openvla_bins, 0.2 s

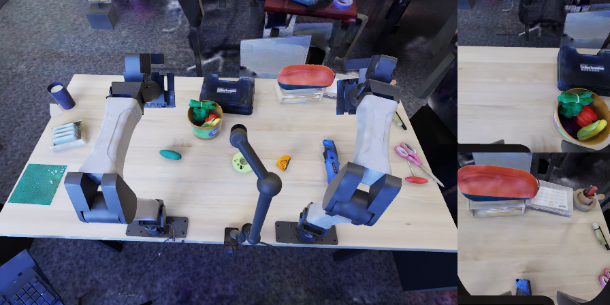R 387 -133 801, 19 -21 96, 98 -2 -20, 57. L -223 -162 821, 2 -29 96, 100 2 -1, 74. Camera 842, 0 -53 -85

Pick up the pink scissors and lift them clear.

169 139 134 109 137 116 201 128 128 128 128 128 128 254
